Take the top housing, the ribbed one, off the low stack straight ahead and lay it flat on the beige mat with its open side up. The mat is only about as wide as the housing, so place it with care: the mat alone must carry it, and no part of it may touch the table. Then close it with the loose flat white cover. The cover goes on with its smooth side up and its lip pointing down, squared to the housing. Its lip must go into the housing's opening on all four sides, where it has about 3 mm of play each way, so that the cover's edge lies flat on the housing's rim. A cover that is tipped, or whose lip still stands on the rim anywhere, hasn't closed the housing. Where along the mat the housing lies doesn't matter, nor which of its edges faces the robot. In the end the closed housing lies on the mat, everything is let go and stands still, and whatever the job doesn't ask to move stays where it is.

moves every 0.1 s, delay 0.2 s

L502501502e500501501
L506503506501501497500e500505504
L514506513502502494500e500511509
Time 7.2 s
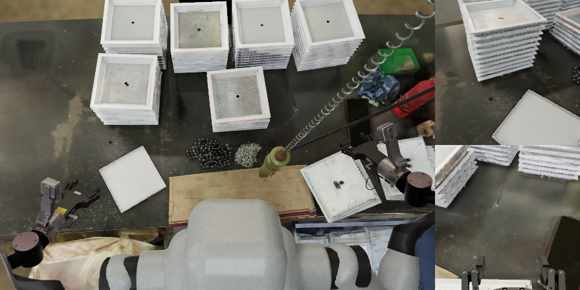C572 R609763339463559572590503543071e609735216 L397766301527561575594500467071e423728186

L522510520503502492500e501517514
L531511528504504490500e501522519
L539511534504505488500e501525525
L547510539505507487500e502527530
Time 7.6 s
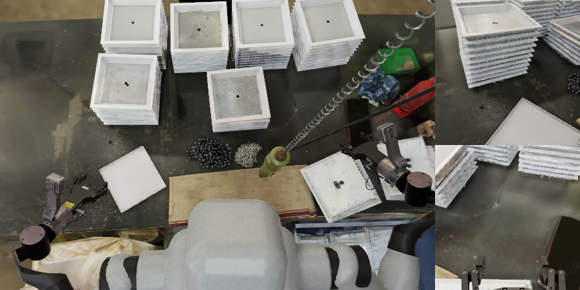C572 R609763339463559572590503543071e609735216 L405769309535555576593491463071e423733191

L556507544505509486500e502528536
L565504547505511486500e503528541
L574499548505513487500e503527546
L580493547505515488500e503524551
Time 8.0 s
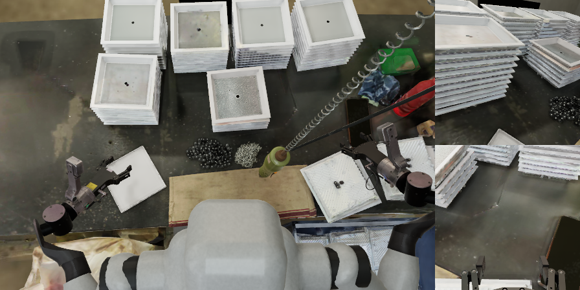C572 R609763339463559572590503543071e609735216 L426773326554541574584477451071e423743205

L585488545505517490500e503520555
L588484541505518492500e503515559
L590481534505520495500e503510561
L588480527505521498500e503505562
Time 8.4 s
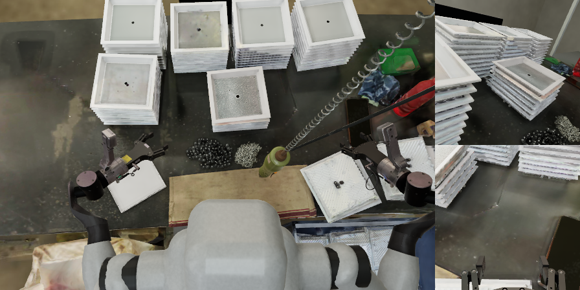C572 R609763339463559572590503543071e609735216 L459770345574527561567470432071e423751226

L584481521505521501500e503499562
L579484514505520504500e503493561
L571487509505519507500e503488558
L561491505505518510500e503484555
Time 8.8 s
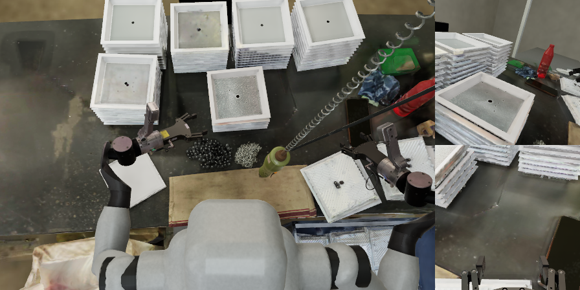C572 R609763339463559572590503543071e609735216 L493763354589525538544476414071e423751250

L551496503506516512500e503480552
L541500503506515513500e502478547
L531504503506513513500e502476542
L522505504506510513500e502476536
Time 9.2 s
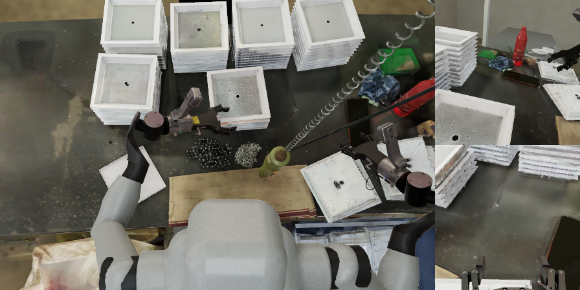C572 R609763339463559572590503543071e609735216 L515762356591537519525487404071e423745270

L514506505505508513500e501477530
L508506506504506511500e502479525
L504505507504505509500e501483519
L502504505503503507500e501487514
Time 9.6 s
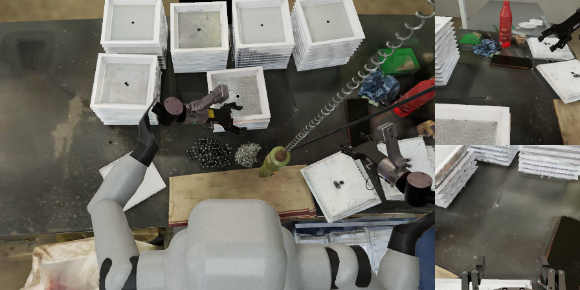C572 R609763339463559572590503543071e609735216 L521765358585552511515496401071e423736283

L501502503502502504500e501492508
Le500497503
hold
hold
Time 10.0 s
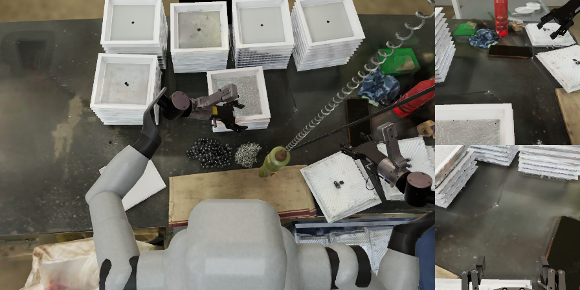C572 R609763339463559572590503543071e609735216 L522766359581557510512500401071e423732287

hold
hold
L500505501500500500469
L499511501500501500469
L499510500500501501478
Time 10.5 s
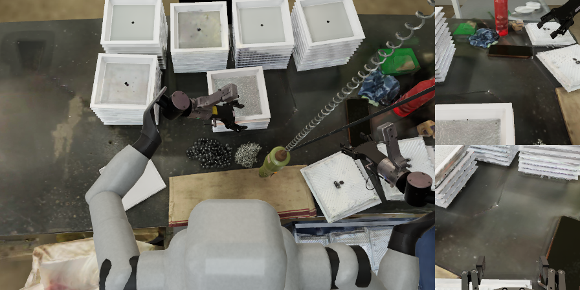C572 R609763339463559572590503543071e609735216 L522766360582557510512500401061e424732287

L500512499500500501490
L501513499500500500495
L500515499
L500509499499499500463
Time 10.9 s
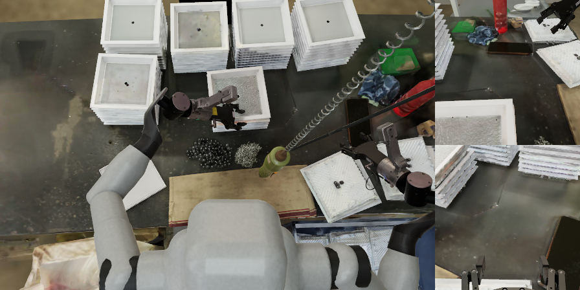C572 R609763339463559572590503543071e609735216 L521770360581558509511501401037e424733287

L500503499500499500463
L500501499500500500475
L500501500500500500489
L499500501500500500489
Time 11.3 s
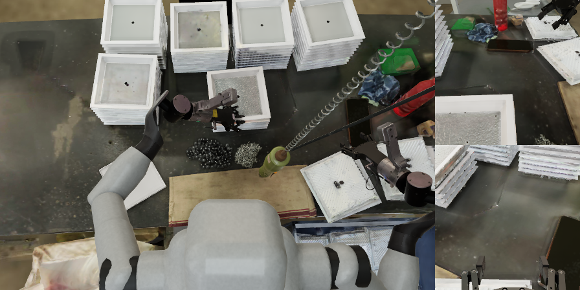C572 R609763339463559572590503543071e609735216 L522773359581558509511500401011e424733287

L499500500500500500489
L499483500
L500465500
L490451491
L480449480
L474451475
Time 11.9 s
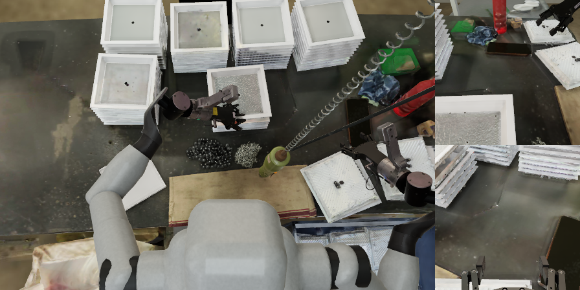C572 R609763339463559572590503543071e609735216 L521762357581558509511499401011e421731286

L475451473
L475451473
L475452473
L474452473
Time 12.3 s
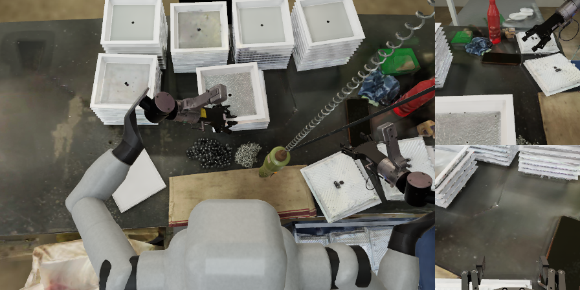C572 R609763339463559572590503543071e609735216 L511742346581558509511499401011e410727282

L474451474
L484469486
L495489497e493492498
hold
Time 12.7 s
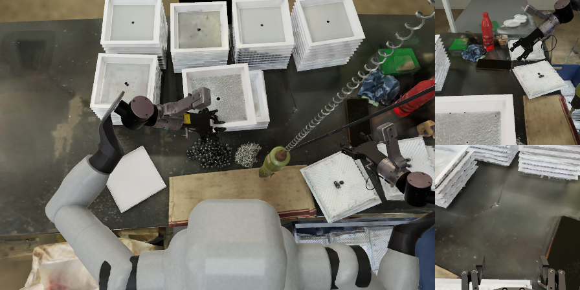C572 R609763339463559572590503543071e609735216 L503726336581557509511500401011e402722278

hold
hold
hold
L500500500e500501499
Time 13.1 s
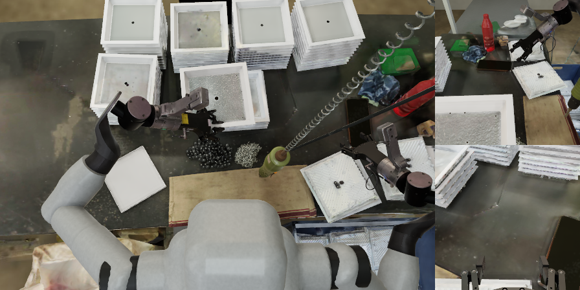C572 R609763339463559572590503543071e609735216 L503726336581558509511500401011e401721277

L501504498500500499490e501505496
L503510495500501498490e502511492
L505517492500502497490e504517488
L507521488500503495490e505522483
L507524484500503495490e506526478
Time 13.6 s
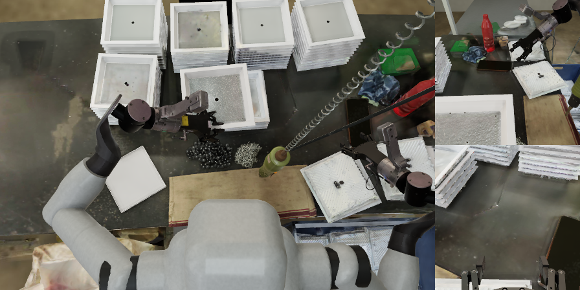C572 R609763339463559572590503543071e609735216 L503729335582556509510501401011e401725274

L506528481500502495490e507528473
L505530478500502494490e508530467
L504533476500501494490e509529461
L502535473499501495490e510527456
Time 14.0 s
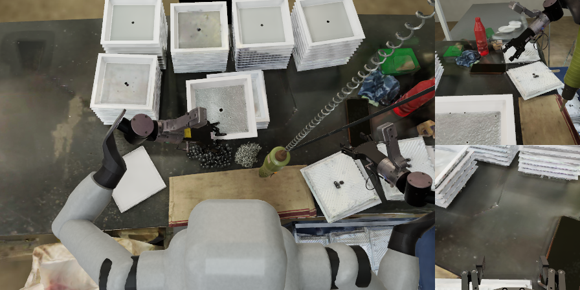C572 R609763339463559572590503543071e609735216 L505740329586550508507503400011e404735264

L500537470499500495490e511524451
L498537467499499496490e511520446
L495538464499499497490e511515443
L493538462499499498490e511509441
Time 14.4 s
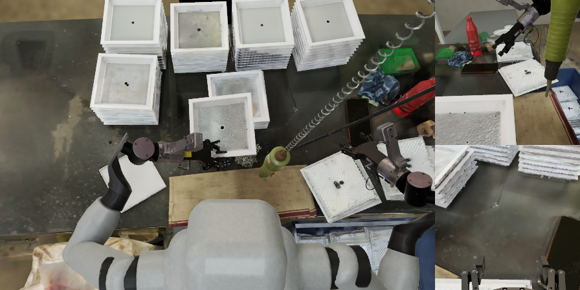C572 R609763339463559572590503543071e609735216 L505754318589545509507505400011e409744245

L490538460498498500490e511503440
L488536457497498502490e511497441
L487534455497499503490e511492443
L486532455497499503490e510487446
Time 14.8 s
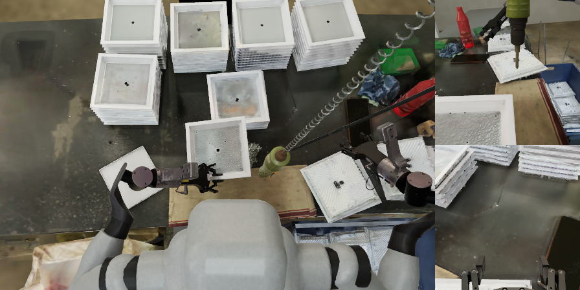C572 R609763339463559572590503543071e609735216 L502770303588546510509505401011e414746223

L485530455497499504490e510483450
L485526456497500505490e509481455
L486522459497500505490e508480462
L488518464497500504490e507481468
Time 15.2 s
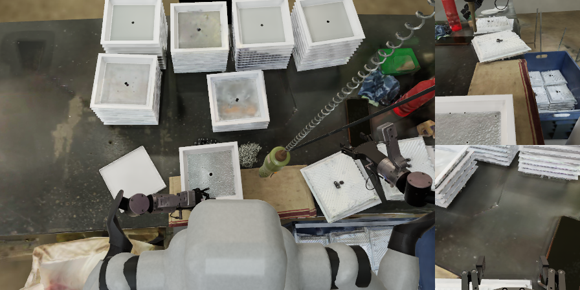C572 R609763339463559572590503543071e609735216 L496782285585552509508504400011e418740204

L490513469497501503490e506484475
L492509477497501503490e505488483
L496505486e503492490
L499501494e502496495
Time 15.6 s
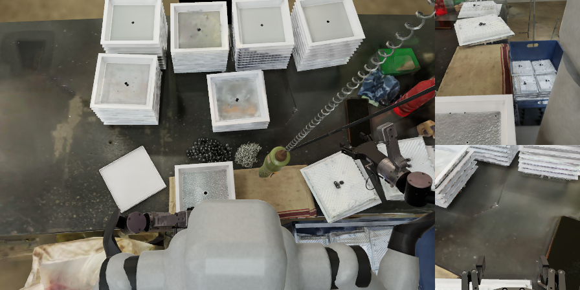C572 R609763339463559572590503543071e609735216 L492788273582557506507501400011e420734194

hold
hold
hold
hold
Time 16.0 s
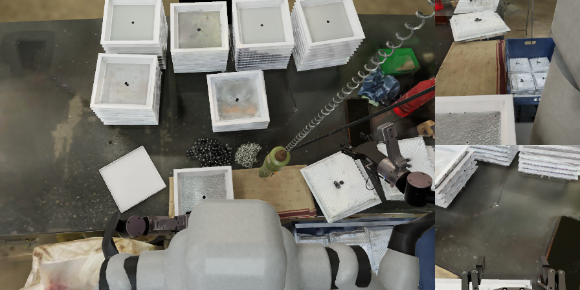C572 R609763339463559572590503543071e609735216 L491788272582557506507500400011e420733192

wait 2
L500502500
L500504500
L500505500e481494508
L501505501e476492511
L499507498
L500505499
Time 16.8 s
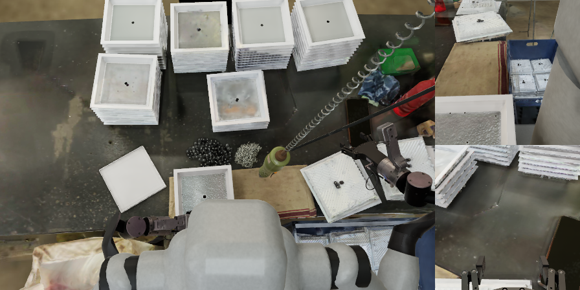C572 R609763339463559572590503543071e609735216 L491789272582557506507500400011e417732193

L500504500e487496507
L500505500e485495509
L499506498
L499505499
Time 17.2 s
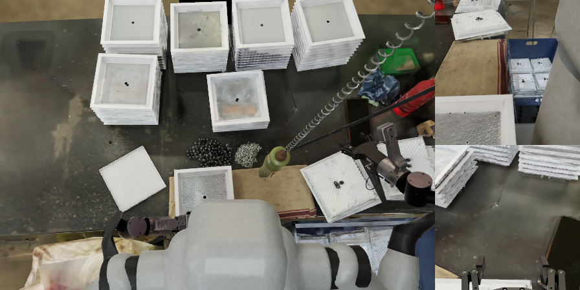C572 R609763339463559572590503543071e609735216 L492791272582557506507500400011e413731196

L500505500
L500505501
L500505501e492498506
L500504501e491497506
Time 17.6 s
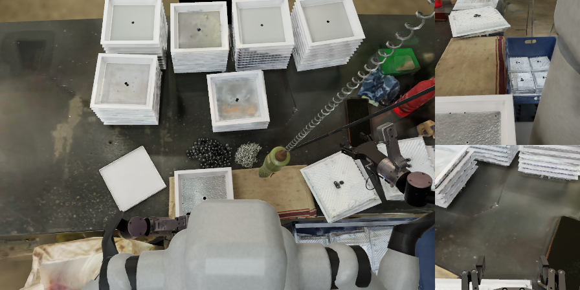C572 R609763339463559572590503543071e609735216 L491793272582557506507500400011e411730197

L499505499
L500505499
L499506499
L500500500
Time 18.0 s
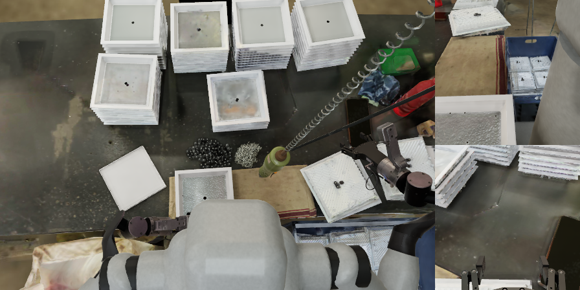C572 R609763339463559572590503543071e609735216 L492794272582557506507500400011e410730198

L500500500500500500490
hold
hold
L499501500500500500523
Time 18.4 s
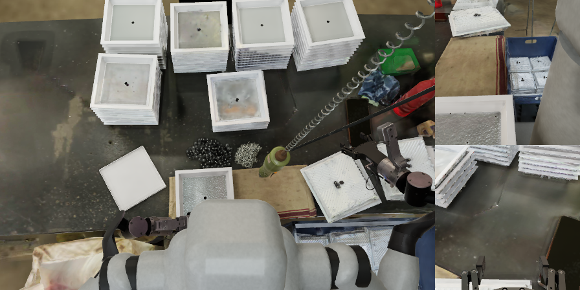C572 R609763339463559572590503543071e609735216 L492794272582557506507501400011e410730198

L499501500500500500523
L489481499500500500519
L479461499500500500505
L470455498500500501495
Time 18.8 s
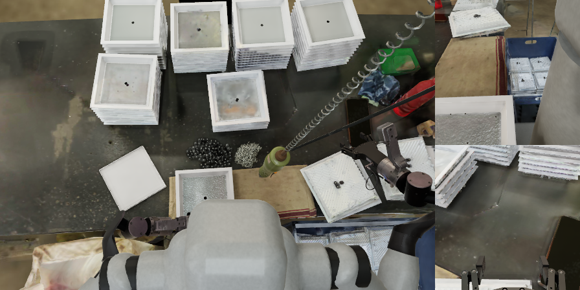C572 R609763339463559572590503543071e609735216 L491791272583556506507501400032e408727197

L464459498500500502495
L461460499e479458494
L462460501e481458496
L477479499
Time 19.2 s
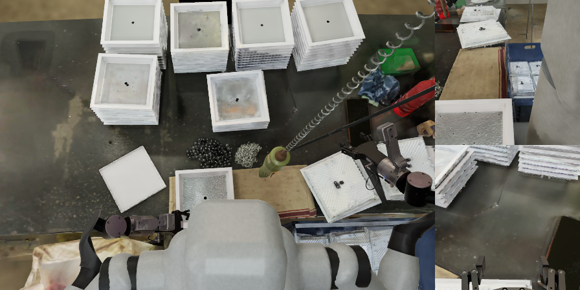C572 R609763339463559572590503543071e609735216 L478772272583556507508500400029e403716193

L491495499
hold
hold
hold
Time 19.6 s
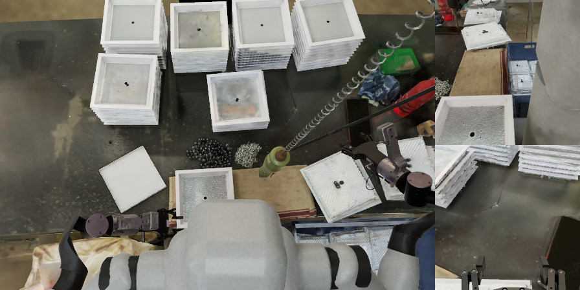C572 R609763339463559572590503543071e609735216 L472767271582557507508501400028e400709193

hold
L500501501e499502502
L497504506500499498500e498505505
L493508513499498496500e498510509
L489513519499496496500e497515513
L487517525499495495500e497518516
L484520531499494494500e496520520
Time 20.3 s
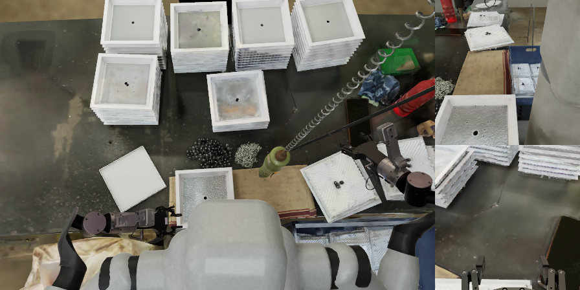C572 R609763339463559572590503543071e609735216 L469770275584553508510499401028e399712196

L480523535499493494500e495521525
L477525539498493495500e495521528
L474526542498492496500e495520531
L471525545499492496500e495518533
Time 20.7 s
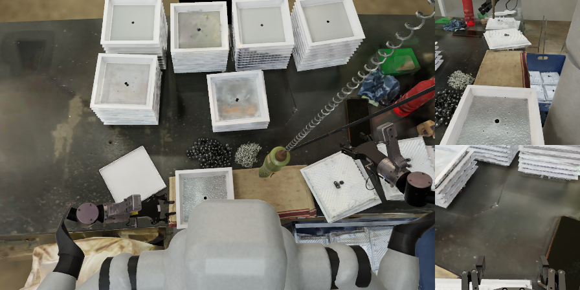C572 R609763339463559572590503543071e609735216 L461778288588546515519496402028e397719204

L467525546500492497500e494515535
L462523547500491498500e494511536
L459520547500491499500e494508535
L456518545501491501500e495505534
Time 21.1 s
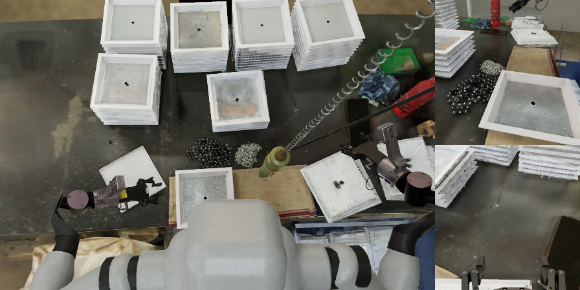C572 R609763339463559572590503543071e609735216 L448788306588541526531494405028e394725217

L455514543501490502500e495502532
L454510540501490503500e495499529
L455506536502491503500e496498526
L459503531502492503500e497497523
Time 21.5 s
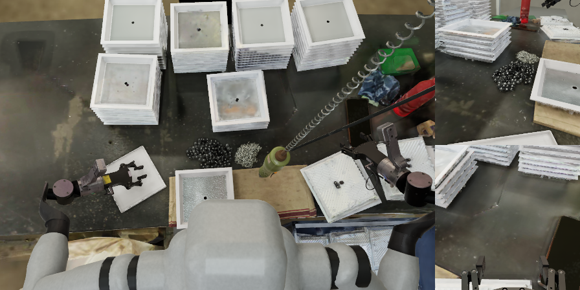C572 R609763339463559572590503543071e609735216 L429794322583542537543495410028e392727230

L466501525502493503500e497496518
L474499518502495503500e498497513
L484500511501497502500e499498508
L493500505e500499505
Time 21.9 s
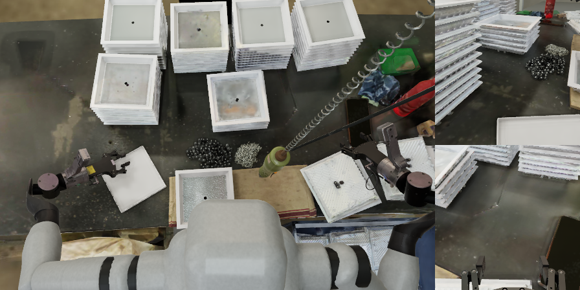C572 R609763339463559572590503543071e609735216 L415794331577544547552499415028e390726237

L498500501
hold
hold
hold
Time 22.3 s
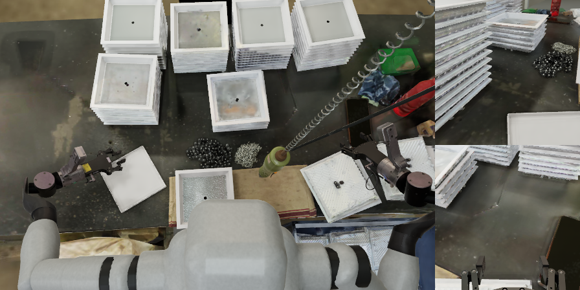C572 R609763339463559572590503543071e609735216 L413794332576544547553500415028e390725238

hold
L500502500
L500504501
L500505501
L502505500
L502505500
L502504500e499497506
L501504501e498497506
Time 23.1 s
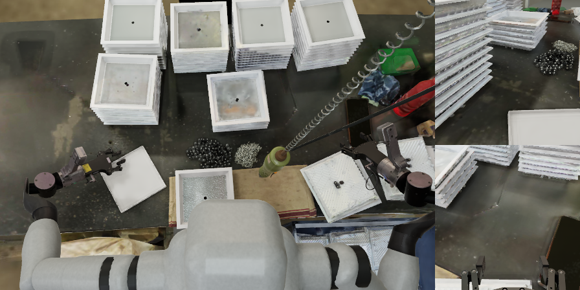C572 R609763339463559572590503543071e609735216 L413796333576544548553500415028e390726239

L499505500
L499504501
L501505500
L502505500
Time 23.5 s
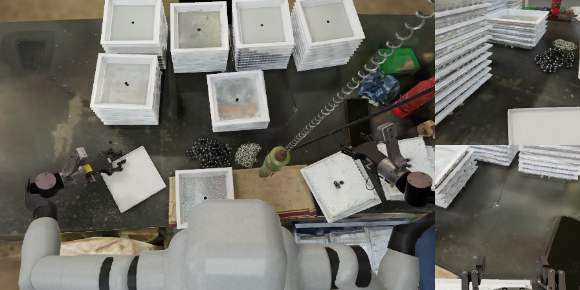C572 R609763339463559572590503543071e609735216 L413798333576544548553500415028e390725240

L502505500
L501505500e500498506
L500500500
L500500500500500500500
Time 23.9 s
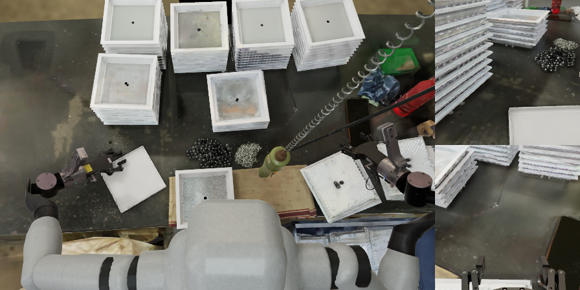C572 R609763339463559572590503543071e609735216 L413798333576543548553501415028e391726241

hold
hold
L501500500500500500471
L501500500500500500471
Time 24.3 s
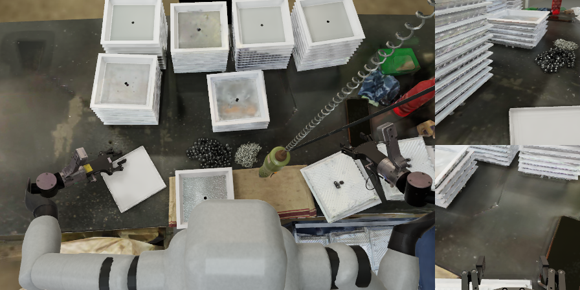C572 R609763339463559572590503543071e609735216 L413798333576543548553501415028e390725242

L501490500500500500483
L500480500
L513465501
L529456501
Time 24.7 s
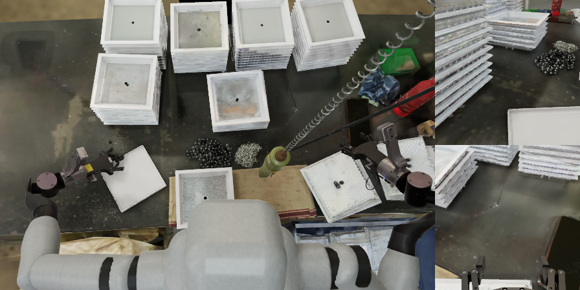C572 R609763339463559572590503543071e609735216 L414795333576543548553501415002e388721240

L539452499
L538453498
L523473497
L508492496
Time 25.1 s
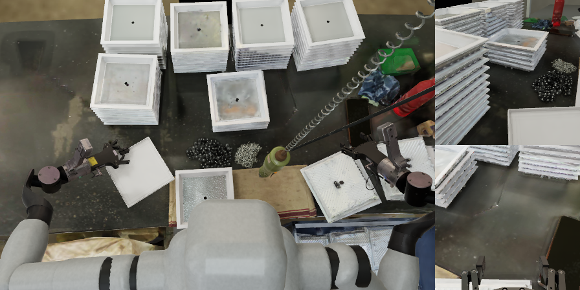C572 R609763339463559572590503543071e609735216 L426776336576542550554501416002e383710235

L500501498
hold
hold
hold
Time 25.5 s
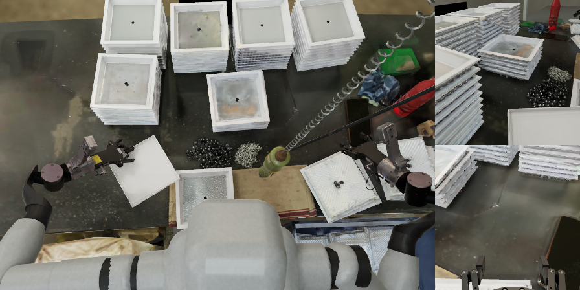C572 R609763339463559572590503543071e609735216 L428774335576543548553501415002e382706235

L506502497499502500498e501504500
L524509488498506499498e504515498
L547514479498512497498e510530497
L564517471498516497498e516541496
L570514471500518497498e521547495
L570508473501517497498e526548496
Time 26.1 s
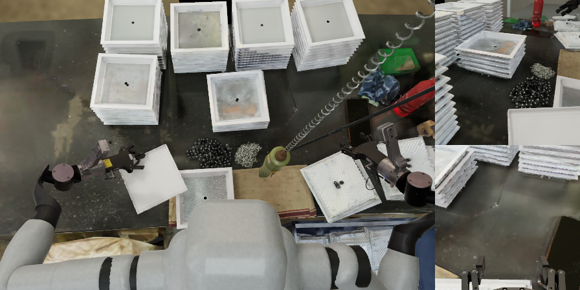C572 R609763339463559572590503543071e609735216 L444781327583545534539497408002e385715234

L564504478502515498498e529545496
L554500484503512499498e529539496
L540497491502508500498e525530497
L525496496502504500498e516518498
